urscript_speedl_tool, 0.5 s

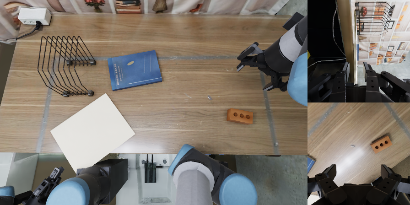R 294 454 196, 0 100 0, 75 0 -66, 85. L -399 749 -104, 47 1 88, 1 -100 1, 28. Camera 756, 0 97 26, 100 0 0

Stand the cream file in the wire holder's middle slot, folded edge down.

speedl(in_tool([0.000, 0.000, 0.000, 0.00, 0.00, 0.00]), a=5) # right
rq_move(0) # right
speedl(in_tool([-0.020, -0.001, 0.058, 0.00, 0.00, -0.01]), a=5) # left
rq_move(172) # left
